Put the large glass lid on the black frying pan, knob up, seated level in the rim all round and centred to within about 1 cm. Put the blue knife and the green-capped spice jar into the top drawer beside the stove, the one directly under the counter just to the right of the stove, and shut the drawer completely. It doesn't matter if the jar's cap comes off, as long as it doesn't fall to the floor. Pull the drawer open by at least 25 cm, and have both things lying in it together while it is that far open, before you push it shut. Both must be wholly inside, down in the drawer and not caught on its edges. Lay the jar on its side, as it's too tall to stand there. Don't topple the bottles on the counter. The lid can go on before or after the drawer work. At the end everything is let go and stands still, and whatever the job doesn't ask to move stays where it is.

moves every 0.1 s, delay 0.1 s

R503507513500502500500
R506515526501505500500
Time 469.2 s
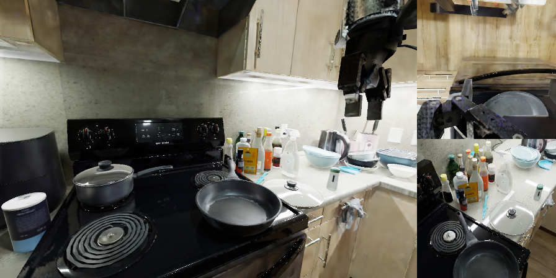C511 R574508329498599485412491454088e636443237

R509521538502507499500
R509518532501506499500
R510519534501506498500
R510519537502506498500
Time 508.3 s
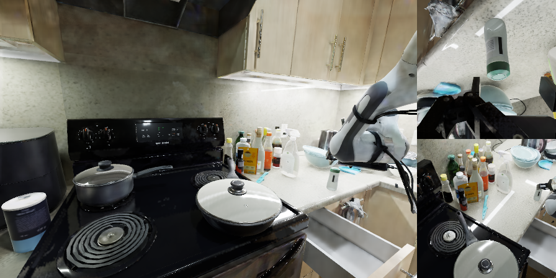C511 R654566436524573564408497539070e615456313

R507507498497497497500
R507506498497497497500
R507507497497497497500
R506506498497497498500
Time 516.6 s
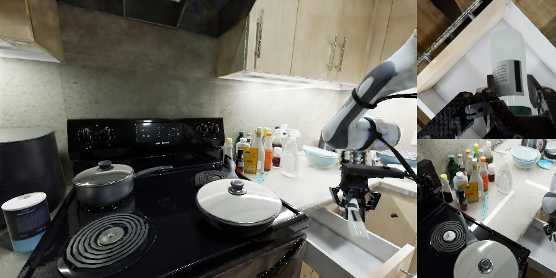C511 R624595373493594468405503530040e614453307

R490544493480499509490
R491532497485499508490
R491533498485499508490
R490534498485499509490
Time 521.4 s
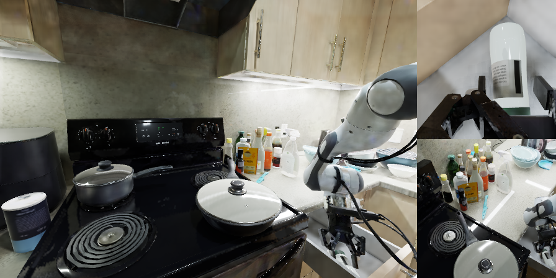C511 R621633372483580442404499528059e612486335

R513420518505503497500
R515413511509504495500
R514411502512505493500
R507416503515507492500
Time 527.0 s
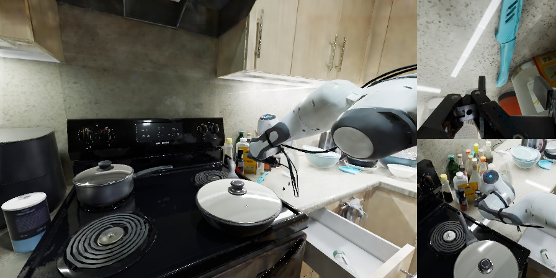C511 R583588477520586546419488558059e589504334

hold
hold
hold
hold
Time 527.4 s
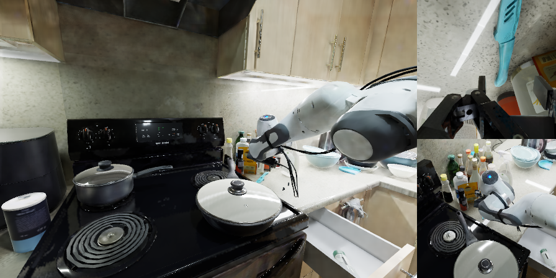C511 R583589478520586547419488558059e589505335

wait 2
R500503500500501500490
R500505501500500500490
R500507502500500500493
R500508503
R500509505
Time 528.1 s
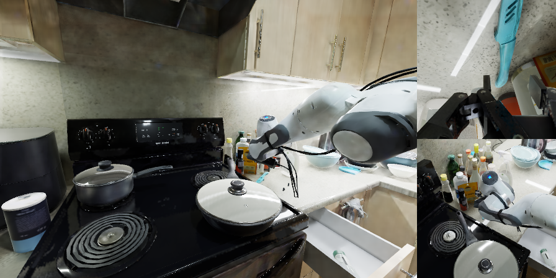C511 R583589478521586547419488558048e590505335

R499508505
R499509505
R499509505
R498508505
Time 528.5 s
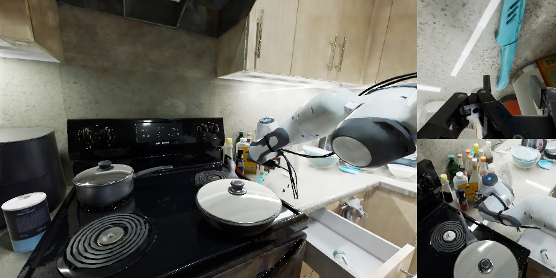C511 R584592479521586547419488558048e590508336

R500500500
R500500500
hold
hold
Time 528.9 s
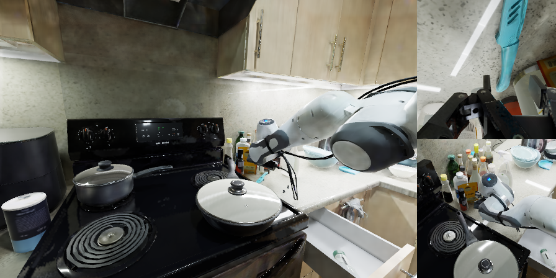C511 R584593480521586547419488558048e591510336

hold
R499500499
R499500499500500500460
R499500499500500500460
R499500499500500500460
R499500499500500500466
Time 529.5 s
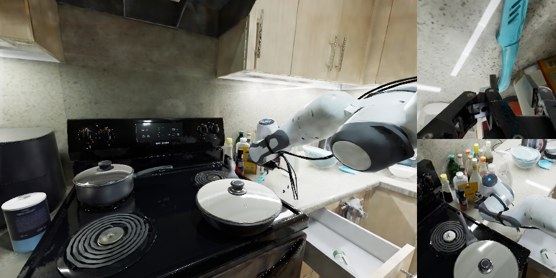C511 R584593480521586547419488558024e591510336

R499500499500500500476
R499500499500500500487
hold
hold
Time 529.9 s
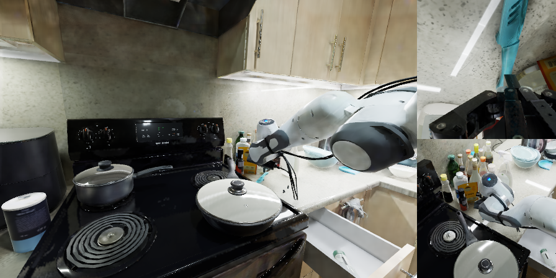C511 R584593480521586547419488558000e591510336

hold
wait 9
R500500499500500500540
R500500499500500500540
R500500499500500500540
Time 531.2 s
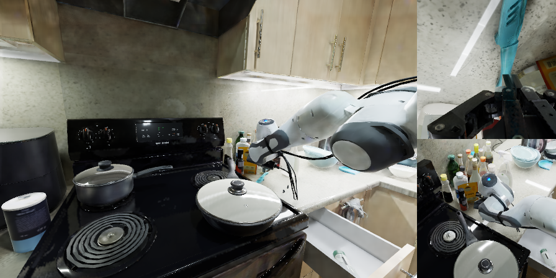C511 R584593480521586547419488558009e591510336

R501500499500500500534
R501500500500500500524
R500500500500500500515
R500500501500500500505
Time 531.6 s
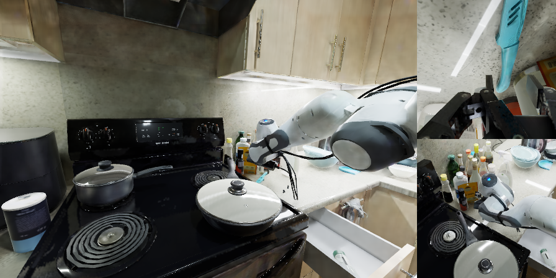C511 R584593479521586547420488558046e591510336

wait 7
R500503502
R499506503
R499507504
R499510505500499500500
R499512507
R499512508
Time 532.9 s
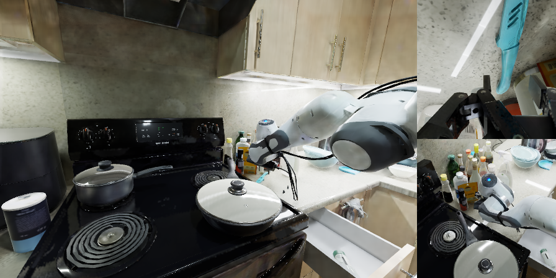C511 R583594479521586547419488558048e591510336

R499512509
R499513509
R499512509500499500500
R499513508
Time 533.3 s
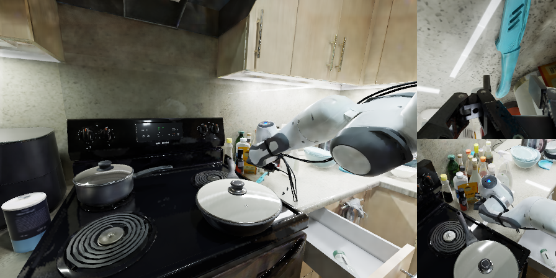C511 R583596480521586547419488558048e592513337

R499513507
R499513506
R498513505
R498514504
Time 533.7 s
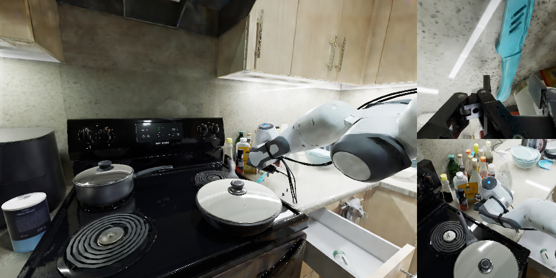C511 R584599482520586547419488557048e593516338

R498513503
R499514503
R499514503
R499513503
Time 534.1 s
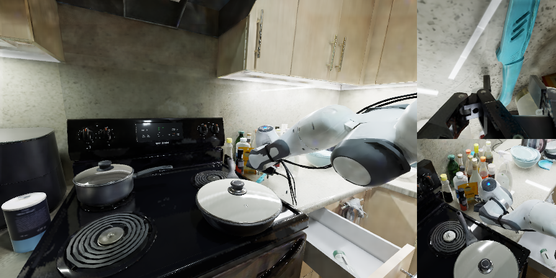C511 R583601482520586547419488557048e594519338

R499514503
R499516502
R500500500
R500500500
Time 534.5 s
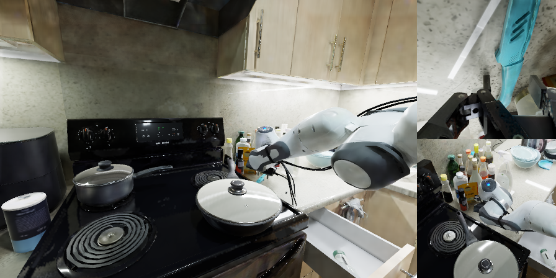C511 R583602482520585548419487557049e595520338

hold
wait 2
R500502499
R500502499500500500460
R500502499500500500460
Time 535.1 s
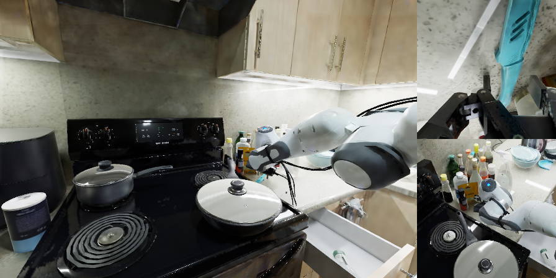C511 R583602482520585548419487557047e595520338

R500502499500500500460
R500502499500500500466
R500502499500500500476
R500502499500500500480
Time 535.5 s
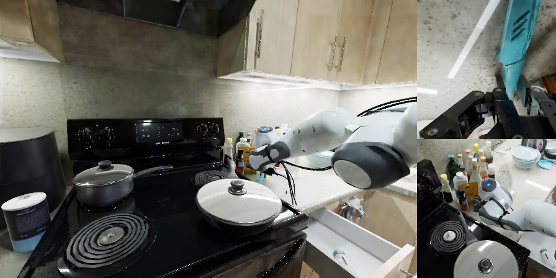C511 R583601482520585548419487557021e595520338

R500502499500500500480
R500502499500500500480
R500502499
R500502499
R500502499
R500502499
R500502499
R500502499
R500502499
R500502499
R500502499
R500502499
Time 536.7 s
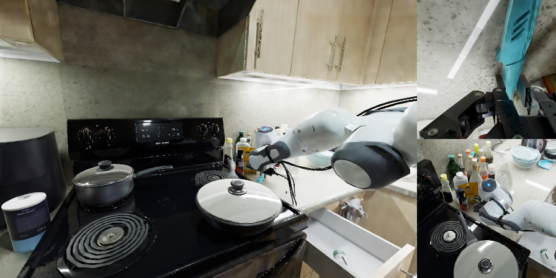C511 R583601482520585548419487557021e594520338

R500502499
R500502499
R502480493
R504457487
R510451476
R515449466499501500490
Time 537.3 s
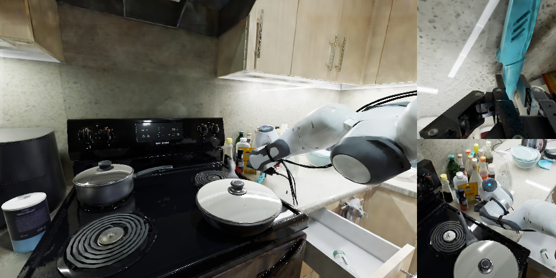C511 R584598481521585549419487557021e592515337

R520456457498502500490
R524470450498502500490
R526480447498502500490
R527487447499502500490
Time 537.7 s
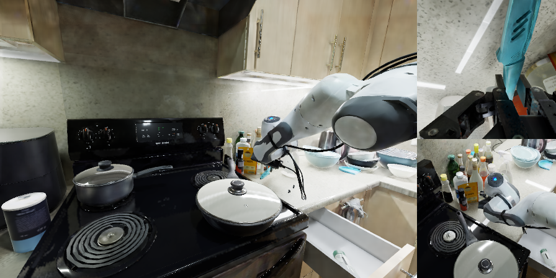C511 R589588472522585548421487560021e587497331

R521489459
R520488461499501500490
R521486462500501501490
R523484460
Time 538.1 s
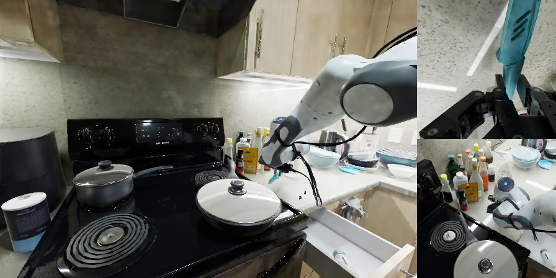C511 R596589459524586546423488563021e584486325

R518484469501500501490
R518483468501500500490
R519483467501501500490
R521483463
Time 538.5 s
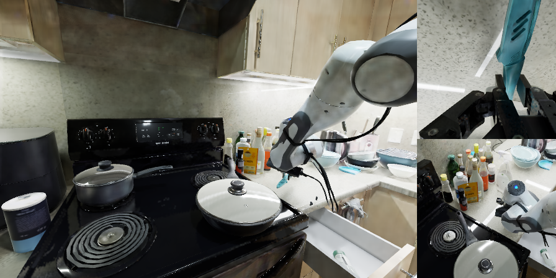C511 R602589448525586545425488565021e584478319

R516484472
R517484471501501501490
R518483470
R521483467502501500490
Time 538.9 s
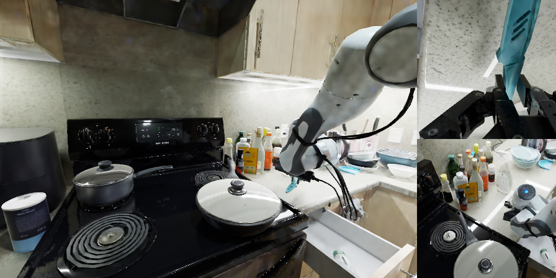C511 R609589436527586544427489567021e584471314

R516483476
R515483474502501501490
R516483473502502501490
R519483469502502501490
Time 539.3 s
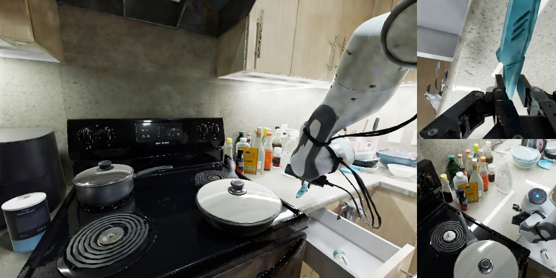C511 R615588425529586543428490569021e585466309

R514484478
R514484477502501502490
R516484476503502502490
R519483472503502502490
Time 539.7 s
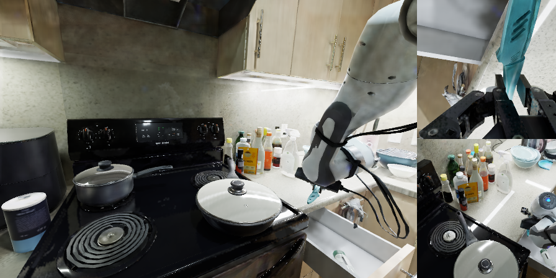C511 R621588416530586542430490571021e585462305

R514484480503501502490
R512493481502501502490
R512502482503502502490
R514507481503503502490
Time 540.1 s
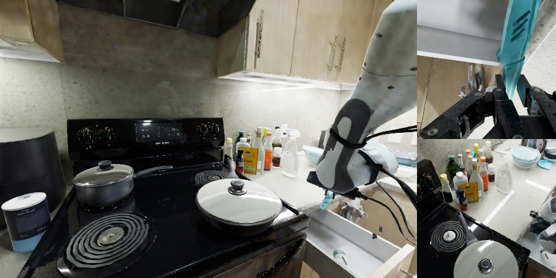C511 R627588405531586540432490573021e586459301

R510518490503503501490
R503527501503503502490
R500535511504503502490
R502527518504503501490
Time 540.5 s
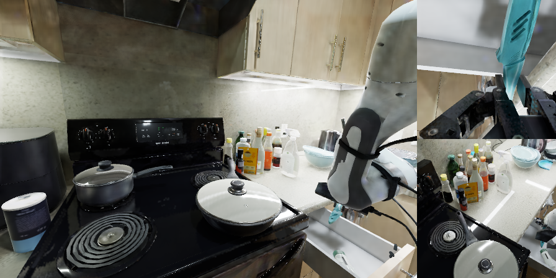C511 R629596396531587539434490575021e587460303

R503531521504502500490
R501534525504502499490
R500535527504501500490
R500540527504501499490
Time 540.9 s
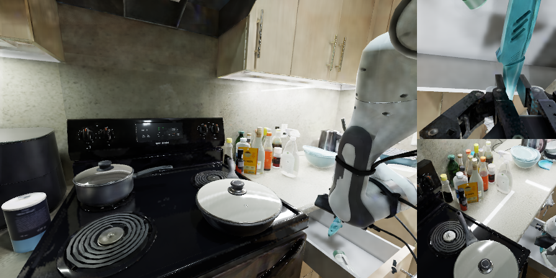C511 R630608394532587538436490576021e585468311

R501544527504501500490
R501540527504500500490
R501539527504500500490
R501535527504500500490
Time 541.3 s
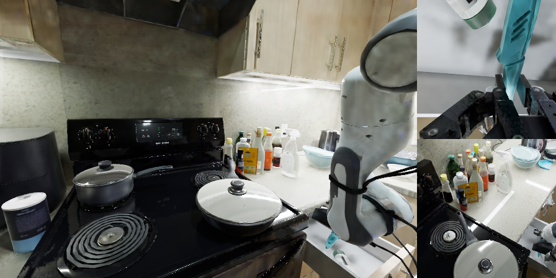C511 R630620394533587538436491576021e584477318

R499531527504500501490
R498526526504500501490
R498522526504501501490
R499518525504501501490
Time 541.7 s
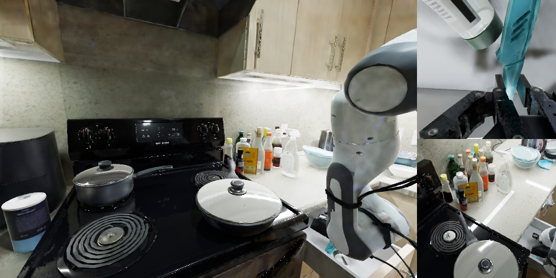C511 R630628395533586539436490576021e582484323

R498516523503501501490
R499513521503500501490
R499511522503500501490
R499510523503500502490
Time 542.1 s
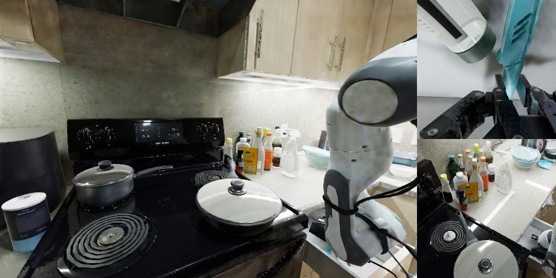C511 R630632395533586538436491576021e582488324

R498511523503500502490
R498511523504500502490
R498509522504500502490
R498507522504500502490
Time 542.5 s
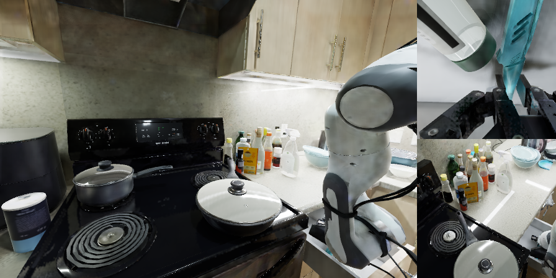C511 R630634395533586539436491576021e582490325

R498504522503501501490
R498502522503501501490
R497502522503501502490
R497502521503500502490
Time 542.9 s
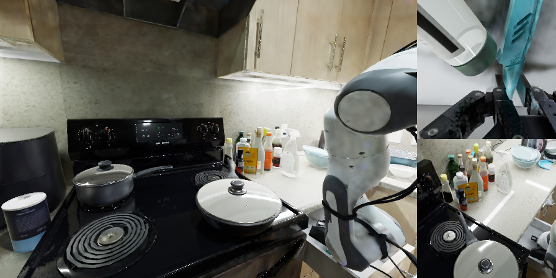C511 R631635396533586539436490576021e582491326

R498502518
R499502513
R500501507
R499501503
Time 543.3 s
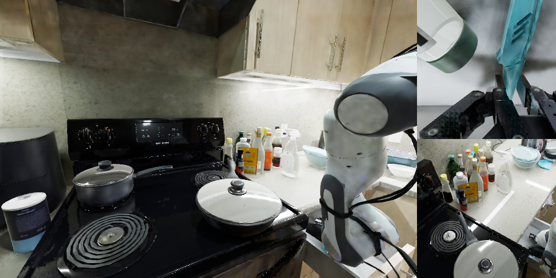C511 R630635401532585541437487576021e583493327

hold
R499499499
R499498498
R500498498
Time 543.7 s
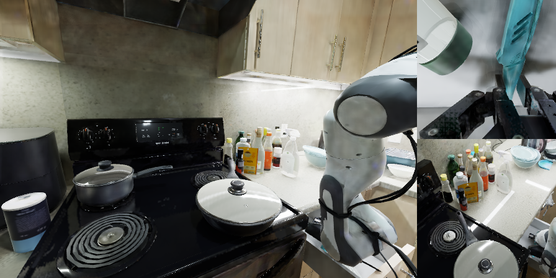C511 R630636401532585541437487576021e584493328

R500498499
R500498499
R500498499
R500498498
R500498498
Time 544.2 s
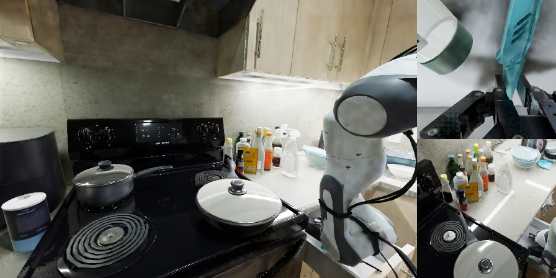C511 R630636401532585541436487576021e584493328

R500498498
R500498498
R500499498
R500499498
R500498499
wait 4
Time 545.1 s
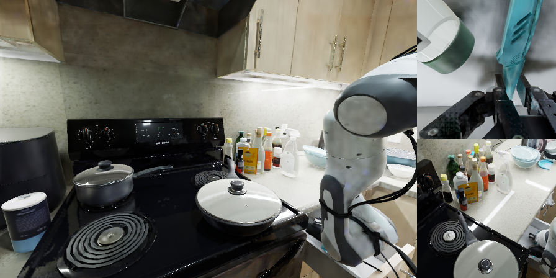C511 R630636401532585541436487576021e584493328

hold
hold
hold
hold
R501501500500500499516
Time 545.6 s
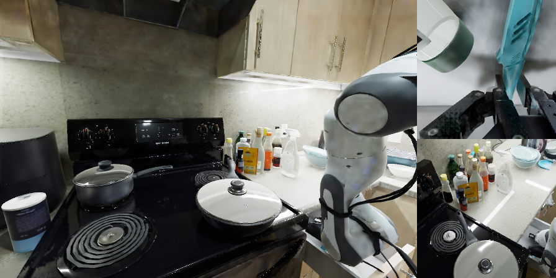C511 R630635401532585541436487576021e584493328

R501501500500500499516
R501501500500500499516
R501501500500500499507
R502501500
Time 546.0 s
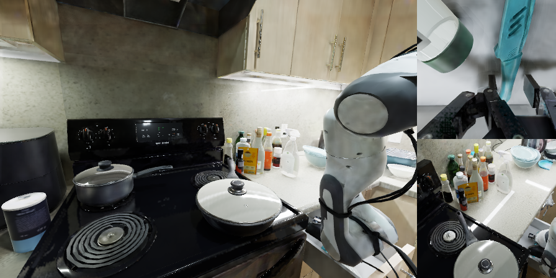C511 R630635401532585541436487576037e583493327

R502502500
R501502500
R501502500
R501503500
R501503500
R501502500
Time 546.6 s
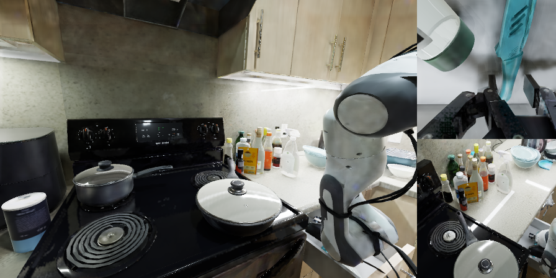C511 R630635401532585541436488576037e583492327

R496479494
R492456488
R494443478496496501500
R496438468492491503500
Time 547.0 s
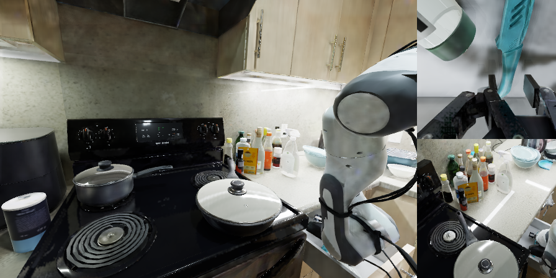C511 R630629400534584543435488575037e583487324

R504442460486486504500
R512447456483482505500
R517451455482480506500
R518452455482479507500
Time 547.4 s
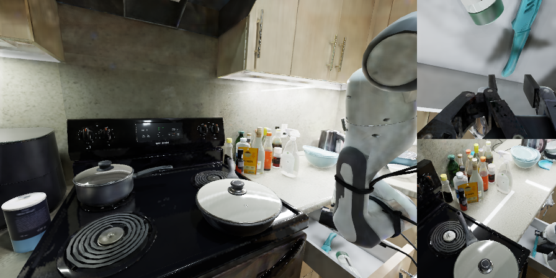C511 R633617392529588537426497567037e590472318

R517455455483478507500
R515458456484477507500
R506468467489483506500
R506472467490483505500
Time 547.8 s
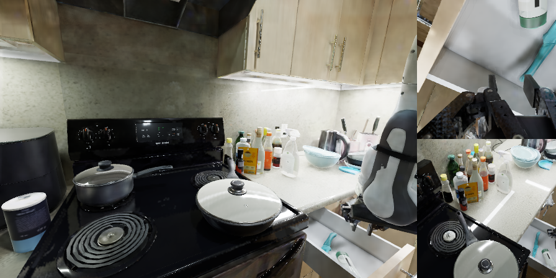C511 R641608381520595525414505551037e610456310

R508476464489481504500
R512482458487478504500
R518483456486477504500
R515484468491483503500
